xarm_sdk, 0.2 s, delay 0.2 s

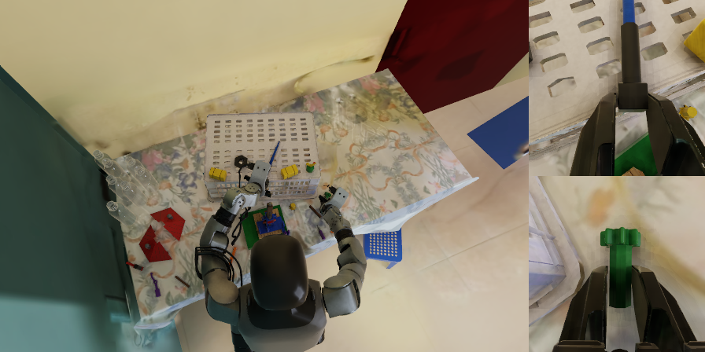R 382 -225 15, 67 -7 -74, -52 -76 -39, 15. L 407 19 183, 63 -30 -72, -42 -91 1, 20. Camera -43 47 1163, 43 -3 -90, -6 -100 0
right.set_servo_cartesian([382.0, -225.0, 15.2, -152.1, -33.0, -50.5])
right.set_gripper_position(152)
left.set_servo_cartesian([407.4, 19.1, 183.0, 179.3, -44.3, -24.0])
left.set_gripper_position(206)

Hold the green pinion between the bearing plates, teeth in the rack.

right.set_servo_cartesian([381.9, -224.8, 33.2, -152.1, -33.0, -50.5])
right.set_gripper_position(0)
left.set_servo_cartesian([407.7, 19.3, 200.4, 179.3, -44.4, -23.8])
left.set_gripper_position(0)
